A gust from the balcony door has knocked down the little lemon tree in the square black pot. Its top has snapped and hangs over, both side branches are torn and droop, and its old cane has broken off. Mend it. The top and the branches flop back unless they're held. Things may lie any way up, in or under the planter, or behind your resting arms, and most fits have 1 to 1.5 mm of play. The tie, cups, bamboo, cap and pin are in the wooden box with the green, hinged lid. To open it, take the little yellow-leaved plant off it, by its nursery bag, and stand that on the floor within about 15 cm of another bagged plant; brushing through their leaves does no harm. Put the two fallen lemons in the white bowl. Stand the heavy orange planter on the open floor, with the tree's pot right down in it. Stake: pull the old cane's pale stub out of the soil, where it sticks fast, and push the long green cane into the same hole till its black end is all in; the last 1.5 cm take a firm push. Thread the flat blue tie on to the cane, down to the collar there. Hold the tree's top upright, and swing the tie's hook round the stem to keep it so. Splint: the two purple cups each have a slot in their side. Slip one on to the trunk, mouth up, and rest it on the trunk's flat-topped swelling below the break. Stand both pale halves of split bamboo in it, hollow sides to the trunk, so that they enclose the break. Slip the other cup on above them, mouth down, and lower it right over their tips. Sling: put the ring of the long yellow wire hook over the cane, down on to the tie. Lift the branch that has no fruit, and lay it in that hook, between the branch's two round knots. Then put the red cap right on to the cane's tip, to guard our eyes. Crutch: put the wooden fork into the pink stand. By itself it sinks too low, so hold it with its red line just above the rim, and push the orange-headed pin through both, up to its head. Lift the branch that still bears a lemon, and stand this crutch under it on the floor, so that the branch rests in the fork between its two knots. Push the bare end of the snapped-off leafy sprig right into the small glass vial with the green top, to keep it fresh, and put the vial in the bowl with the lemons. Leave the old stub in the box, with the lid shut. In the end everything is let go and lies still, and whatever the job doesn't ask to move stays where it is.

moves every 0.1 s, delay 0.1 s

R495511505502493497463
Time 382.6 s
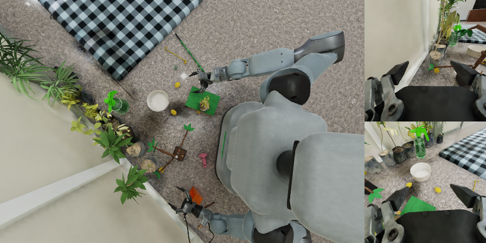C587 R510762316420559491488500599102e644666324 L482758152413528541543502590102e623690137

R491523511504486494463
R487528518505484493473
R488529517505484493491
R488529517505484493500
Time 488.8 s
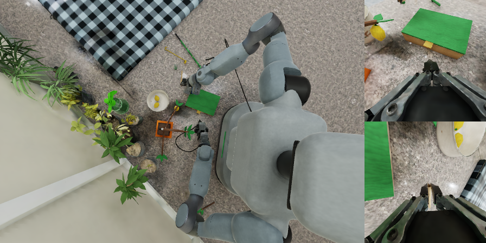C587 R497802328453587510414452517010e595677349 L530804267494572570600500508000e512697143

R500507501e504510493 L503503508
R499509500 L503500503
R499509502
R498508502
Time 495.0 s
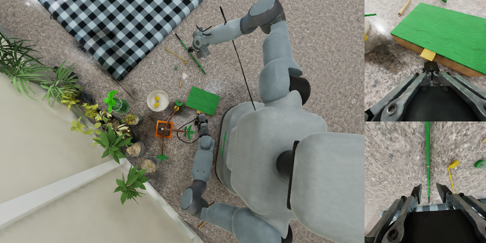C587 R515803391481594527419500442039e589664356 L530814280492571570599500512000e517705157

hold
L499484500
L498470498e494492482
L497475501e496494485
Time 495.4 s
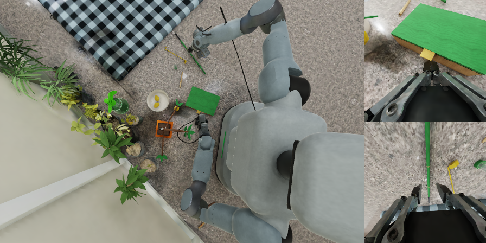C587 R515803391481594527419500442039e589664356 L530811279492572569599500512000e516705156

L498473506502499497500
L500467506501498495500
L498472506502498497500
L500472510503496493500
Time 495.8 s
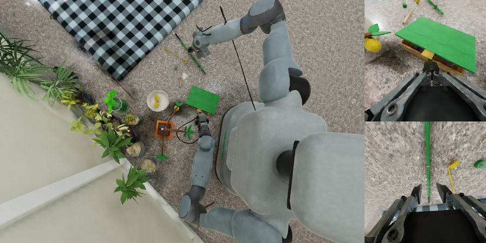C587 R515803391481594527419500442039e589664356 L531801280494572569599496513000e515702151

L501470510502492486500
L499475510502495491500
L500475513503495491500
L504473514502492486500
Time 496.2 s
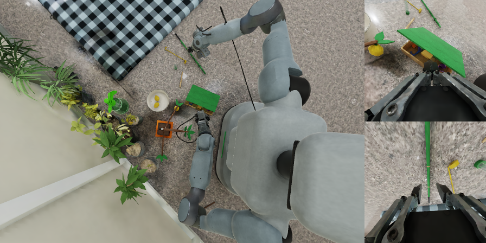C587 R515803391481594527419500442039e589664356 L532791284499571570596481521000e514701149

L501478512502495491500
L502479515502495491500
L505477520501492486500
L507472528503491484500
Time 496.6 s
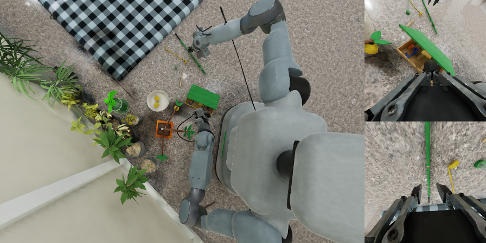C587 R515803391481594527419500442039e589664356 L534783288505570571589464530000e516703149

L508474529503491484500
L507480527502490485500
L507482529503490485500
L507486529503491484500e509509519
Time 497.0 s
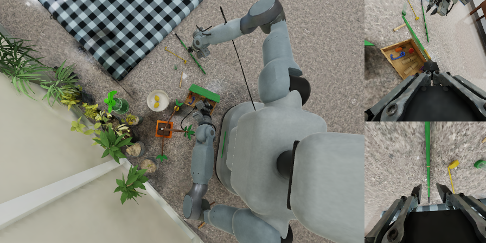C587 R515803391481594527419500442039e589664356 L539773300511566575573444539000e520707155

L506489530502491484500e509508521
L506493530501490485500
L507496531501490484500
L508500530502490484500
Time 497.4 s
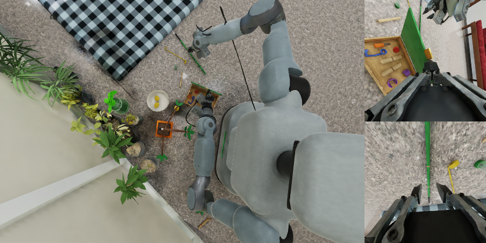C587 R515803391481594527419500442039e589664356 L544769312517560578552427545000e526711163

L506503528502491485500
L503505517500494490500e507503514
L501506514500495492500e504502512
L501506514501495493500
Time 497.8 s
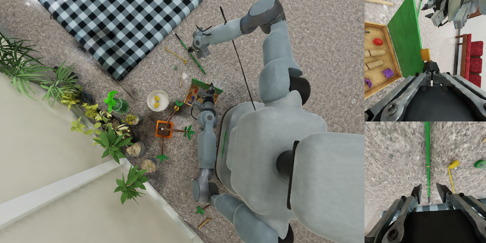C587 R515803391481594527419500442039e589664356 L547768322520555581532418548000e532714171

L502506514501495493500
L501506510500496494500
L500505508500497495500
L499504507500497496500
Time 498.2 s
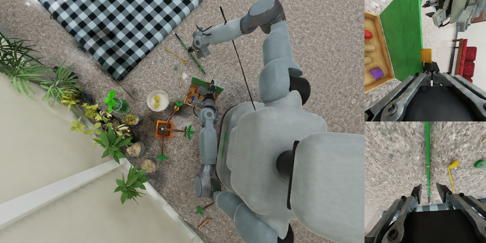C587 R515803391481594527419500442039e589664356 L549770327521552583521415548000e535715175

L499504506500497496500
L500504507500497496500e498499506
L500504506500497496500e497498506
L501504506500498497500
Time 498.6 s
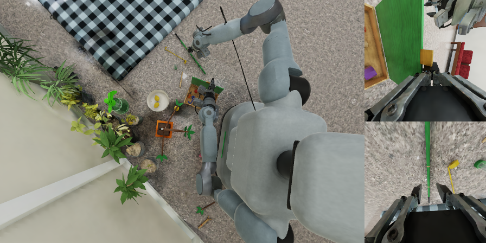C587 R515803391481594527419500442039e589664356 L550771330521550584514414549000e535715178

L500504503
L498505500
L498503500
L498503500
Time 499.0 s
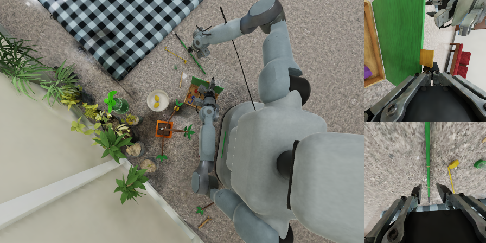C587 R515803391481594527419500442039e589665356 L550771331521549584511413548000e530713179

L498503500
L499503500
L499503500
L499502500
L499502500
L499502500
L499502500
L499502500
L499502500
L499502500
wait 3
R498515502 L501497498
R495529504 L503494498
R497528502 L504492499
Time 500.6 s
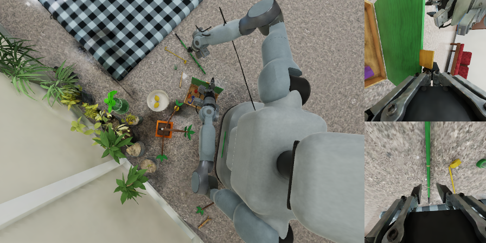C587 R514806392480594527419500441039e588667355 L550772331520551584511414549000e530713179

R498520506 L503492499502499499500
R497518509 L503493498
R498512504 L501488486501497499500
R500504502 L498480475501495500500
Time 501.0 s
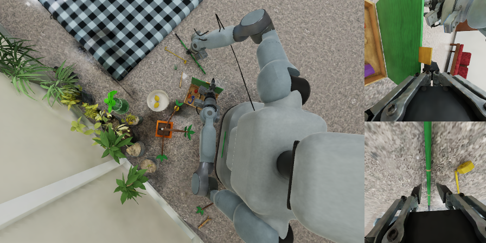C587 R513815393480594527419500442039e584675351 L550770329519550584510414549000e530713176

L499477473501495500500
L501480484502497499500
L501484492502498499500
L499492495
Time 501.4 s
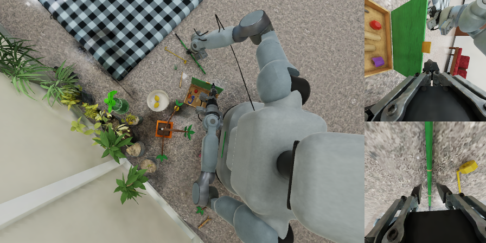C587 R513815394481594527419500442039e583676351 L549765319514551585507414550000e531714166

L499496497
R500500499500500500461 L495505498
R500500499500500500461 L491513498
R500500499500500500473 L486524496
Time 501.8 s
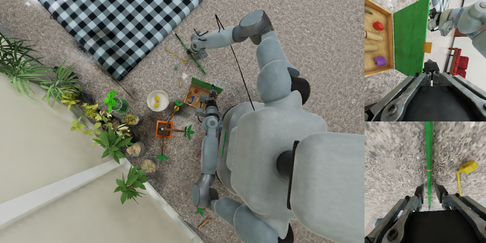C587 R513815394481594527419500442019e583676351 L548766318513550586507413550000e531714164

R500500500500500500492 L483528495
R500500500500500500492 L487519497
R500500500500500500492 L493507500
L499498504
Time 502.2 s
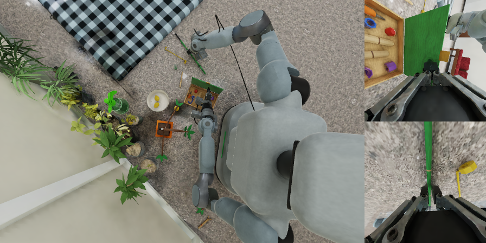C587 R513815394480594527419500442009e583676351 L543775316513551585507414550000e531713164

L501496506
L504495514504500500500
L507496521505501499500
L510499521504500499500e502502518
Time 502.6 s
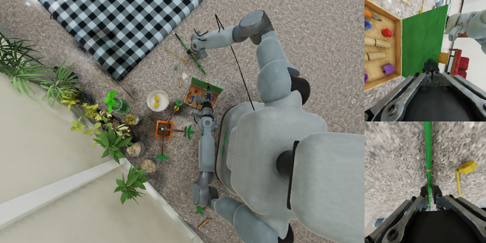C587 R513815394480594527419500442010e583676351 L543775319513549586507413548000e531714166

L509500518504500499500
L509499515503500499500
L505499511
L506498510502499500500
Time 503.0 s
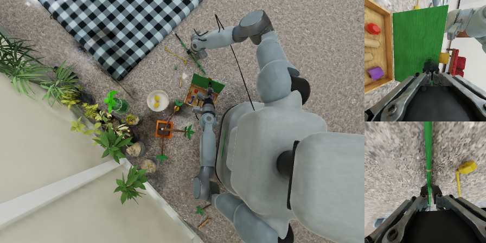C587 R513815394480594527419500442010e583676351 L546776325513545588506411545000e532714172

L505498509
L507499508502499499500
L505498509503499499500
L506499509
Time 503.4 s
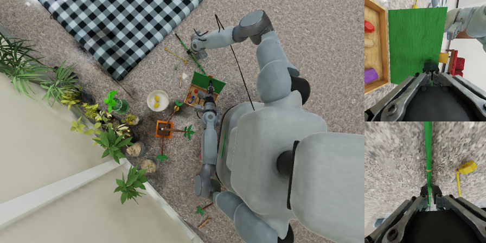C587 R513815394480594527419500442010e583676351 L547777328511544589505410543000e534715175

L505499509502498499500
L504497507
L504497503
L502496502
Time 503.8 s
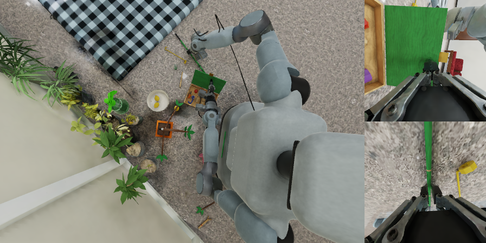C587 R513815394480594527419500442010e583676351 L548777330510543590504410542000e536716177

L502496503
L502496503
L502495503
L502495503
L502495503
L502495503
L502495503
L502495503
L502496502
L501497501
L500498501
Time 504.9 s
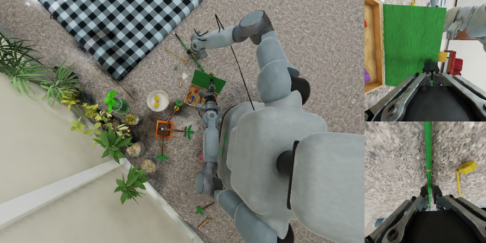C587 R513815394480594527419500442010e583676351 L548777331510542590504409542000e537716176

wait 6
R501485500 L500500489500495500500
R501470500 L500500478500489500500
R499472501 L503503477499491499500
R503476495498501500491 L503499482499496501500
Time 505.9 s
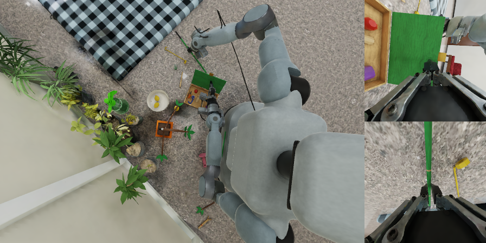C587 R513808394481594527419500442010e586670354 L547777326501542591500409542000e539717171

R511476491496502499491 L497495483499497504500
R517471493495502499491 L493493478498499506500
R520473489493502499491 L492489476498502508500
R522474487493502498491 L487486476498503509500
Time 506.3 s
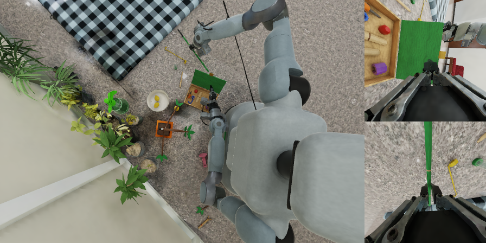C587 R518798391483596522417497445010e590659358 L546774318496543590505410544000e540717164

R514482491495501499491 L491490484499502506500
R514482491495501499491 L491489483498502507500
R519478487493503498491 L488487476497503510500
R522473488493503498491 L484484473498503511500
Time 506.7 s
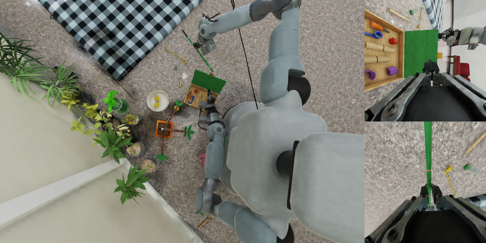C587 R525789387485598513415494448010e593647360 L541770310494545589516413546000e534714156

R515482490495501499491 L490489482498502507500
R514483486494501498491 L491489482498502507500
R514479478491503497491 L488486476498503510500
R514473479491504497491 L484486471497503511500
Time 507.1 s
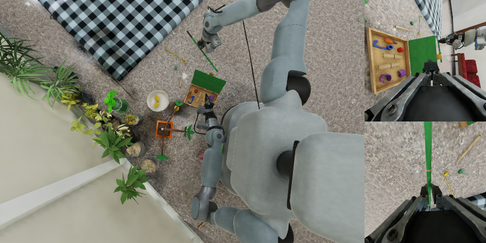C587 R531780382487599504413491452010e594634361 L536764302491547588529417547000e529710148

R510483486494502498491 L490489481498502507500
R506486482493502498491 L491488482498503507500
R503483472490504498491 L489487476497503510500
R500479470490504498491 L484486472497503511500
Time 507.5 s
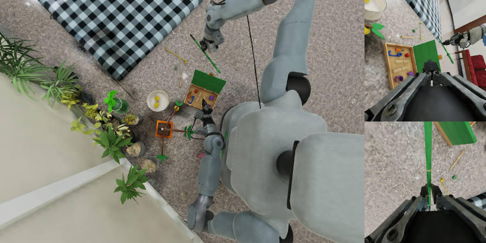C587 R535773373490599493410488457010e593626361 L531759293488549587541423549000e524705140

R499486480493502498491 L492489482498502507500
R494488479493502499491 L490490481498502507500
R490486473492504499491 L489487476497503509500e486480481
R488484469491504498491 L483486471496503511500e485475478
